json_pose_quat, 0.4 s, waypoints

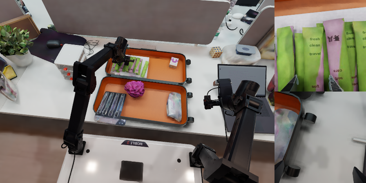R 252 -353 187, 56 10 -83, 17 -99 0, 88. L 561 149 55, 47 -7 -88, -14 -99 0, 34. Camera -139 -3 842, 52 4 -85, 10 -99 2
{"right": {"position": [0.252, -0.353, 0.187], "rotation": [0.026, -0.952, -0.081, -0.295], "gripper": 0.088}, "left": {"position": [0.561, 0.149, 0.055], "rotation": [0.017, 0.968, -0.066, 0.243], "gripper": 0.034}}

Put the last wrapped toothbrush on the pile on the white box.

{"right": {"rotation": [0.027, -0.952, -0.081, -0.294]}, "left": {"position": [0.564, 0.150, 0.054], "rotation": [0.015, 0.967, -0.063, 0.246]}}
